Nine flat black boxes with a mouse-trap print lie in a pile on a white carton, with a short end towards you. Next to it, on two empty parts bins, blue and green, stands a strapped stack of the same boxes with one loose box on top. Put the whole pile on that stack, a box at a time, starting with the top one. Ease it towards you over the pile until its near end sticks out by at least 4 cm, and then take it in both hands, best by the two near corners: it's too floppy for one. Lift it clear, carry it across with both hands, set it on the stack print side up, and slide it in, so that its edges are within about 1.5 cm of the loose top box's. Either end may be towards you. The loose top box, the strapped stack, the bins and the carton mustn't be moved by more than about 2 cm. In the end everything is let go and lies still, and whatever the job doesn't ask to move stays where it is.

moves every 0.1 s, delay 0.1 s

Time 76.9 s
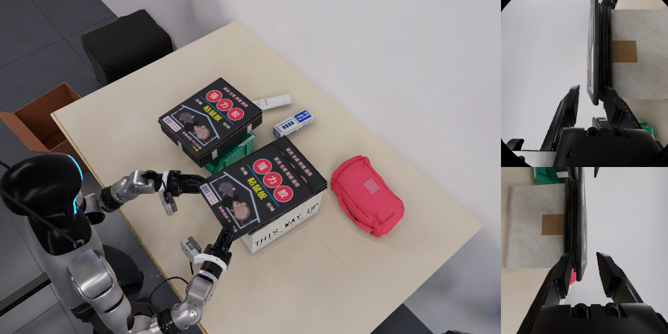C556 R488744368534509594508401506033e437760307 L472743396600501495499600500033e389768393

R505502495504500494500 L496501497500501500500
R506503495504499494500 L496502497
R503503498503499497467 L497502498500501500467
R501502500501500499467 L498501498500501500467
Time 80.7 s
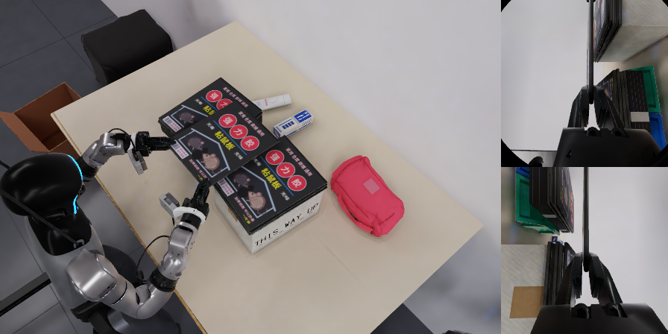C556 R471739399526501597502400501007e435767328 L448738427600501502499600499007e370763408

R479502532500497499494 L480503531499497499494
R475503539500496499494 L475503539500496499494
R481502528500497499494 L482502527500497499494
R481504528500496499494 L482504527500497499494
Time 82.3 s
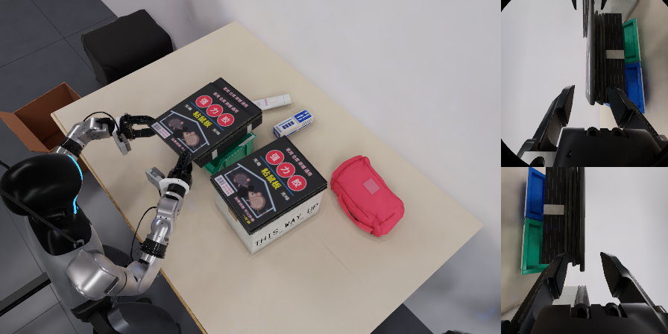C556 R456750426519502598501400501045e430767342 L431750450600501507499600499051e362756415

R492498504 L496497508500497500500
R491498504 L496497509500497500500
R491498504 L496497509500497500500
R484499496 L488498501500497499500
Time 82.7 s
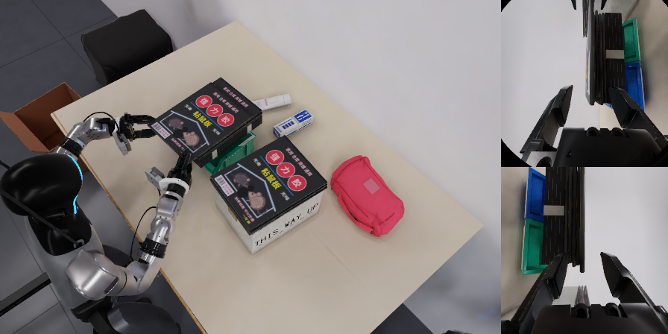C556 R456750427519502598501400502045e429767342 L431750451600501507499600498054e362756414

R485499496e494503494 L488497500500497499500e492503493
R488497498e500502494 L490494502501496498500e494502495
R483497495 L487493499501496498500
R476498488 L479497493500496499500
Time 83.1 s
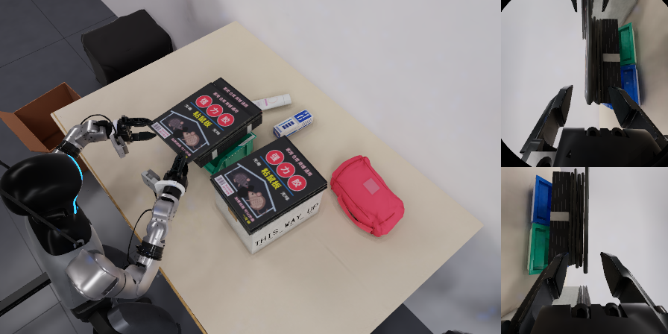C556 R453751425519503598501400503045e428768340 L429751448600502506499600498054e360757412

R478496490e489505489 L482496495500497499500e486502488
R487494496e500501494 L490492502501497498500e494500496
R485496494 L487494499501497498500
R486497494501499499461 L487496500500497499460
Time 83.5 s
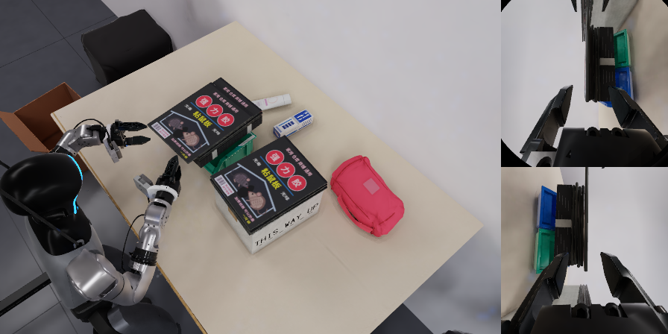C556 R449751421519503598501400502045e426769336 L425751444600501507499600498054e356758408

R488496497501499499461 L490496502501497499460
R493497501501499499475 L495495507501497499466
R495499501500499500495 L495496508501496499486
R495498501 L495497508500497500500
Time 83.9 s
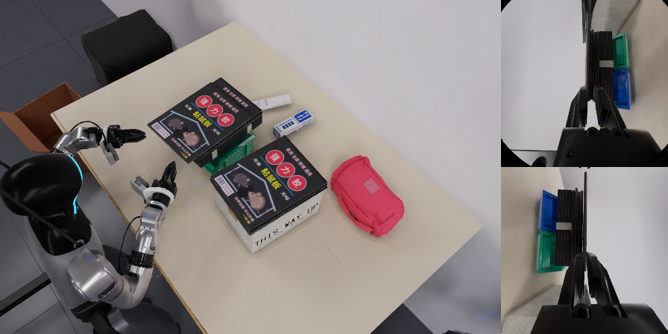C556 R446751420519502598501400502003e425769335 L423751443600501507499600498007e355758407

R496498501 L495497508500496500500
R496498501 L495498508500497500500
R495498501 L495498508500497500500
R501498507 L501498514500493500500
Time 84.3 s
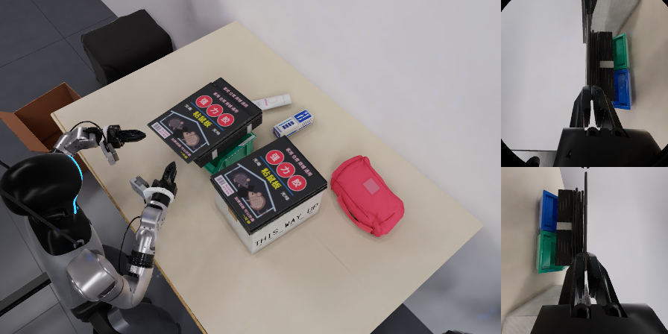C556 R446751420519502598501400502003e425769335 L423751442600501506499600499004e355758407

R508498512 L508498521500488500500
R514499517 L513499525500485500500
R514500517 L513500524500486501500
R512501515 L510501522500487501500
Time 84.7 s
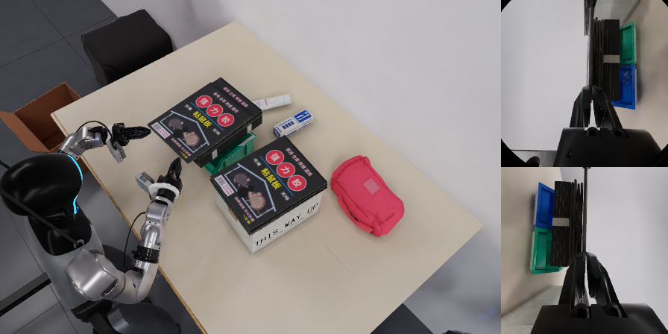C556 R450750424519502598499400502003e428768338 L428750446599499515501600499004e358760407

R509501512 L508501519500489502500
R505500508 L504501515500492501500
R503500507 L502500514500493501500
R503500507 L502500513500493501500
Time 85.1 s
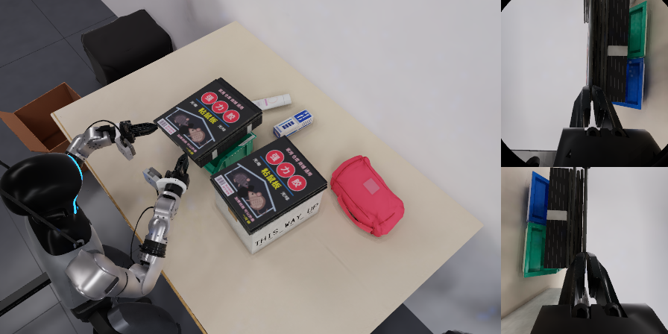C556 R454751427519502598499400502003e432766341 L432750450597500523500600499004e362762407

R503500508 L502500514500492501500
R503500508 L502500513500493501500
R503500508 L502500513500493501500
R502500507 L502500512500494500500
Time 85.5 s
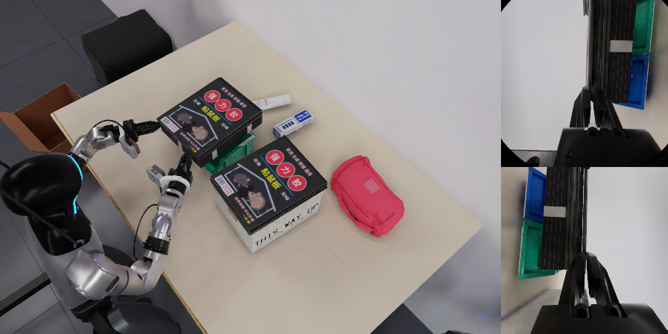C556 R456751429518502598499400502003e433765343 L434750452596500528500600499004e364763407

R500500505 L500500510500495500500
R498500503 L497499509500496500500
R497500502 L496499508500496500500
R497500502 L496499508500497500500
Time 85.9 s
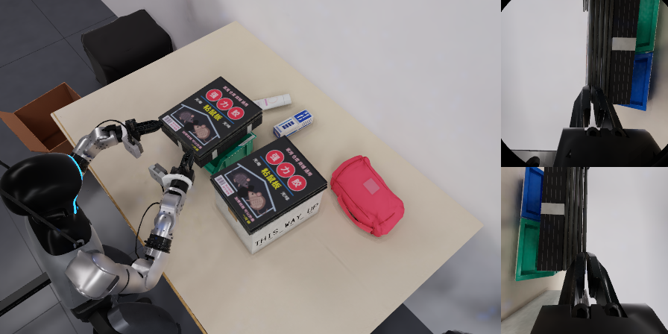C556 R458751430518501598500400502003e434765344 L435750453595500530500600499004e366763407

R497500502 L496499508500497500500
R497500502 L496499507500497500500
R497500502 L496499508500497500500
R497500502 L496499507500497500500
R497500502 L496499507500497500500
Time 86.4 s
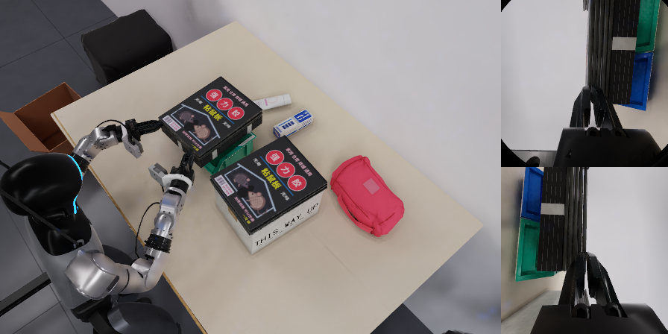C556 R457751430518501598500400501003e434765344 L435750453595500531500600499004e366763407

R497500501 L496499507500497500500
R498500501 L496499507500497500500
R498500501 L496499507500497500500
R498500501 L496499507
L497499505
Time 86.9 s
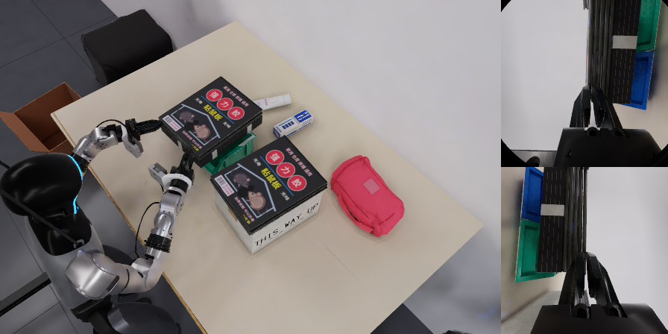C556 R457751430518502598500400502003e434764344 L435750454595500532500600499004e366763407

L498500504
R498498500 L499500502
R498498500 L499500502
R499498500 L499499502
R499498500 L499499502
R499498500 L499499502
R500498500 L499499502
R499498500 L499499502
R499498500
R500498500
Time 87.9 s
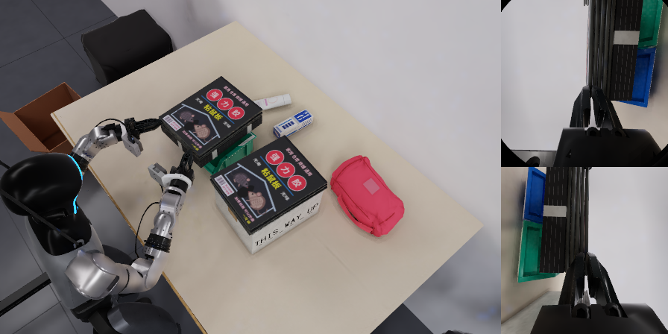C556 R457751431518503598501400503003e434765344 L434750455594500533500600499004e365763407

R499498500
R499498500
R500498500
R493497493 L494499492
R486495485 L487498485
R492494475499502502540 L494495471500503500529
R502494469497503503540 L505493463501505499529
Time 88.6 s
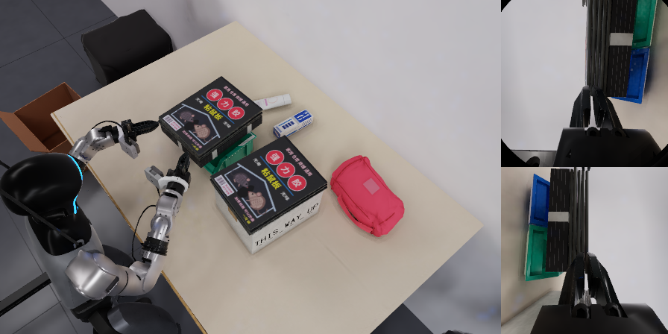C556 R454751428517503598503400503010e432766342 L431750452594501533499600498010e364764404

R507495475497503503540 L510493468501505499517
R511495475497503504540 L514497467501506500500
R514497473497503505533 L517499465500507501500
R518499468495504507517 L520500459500508501500
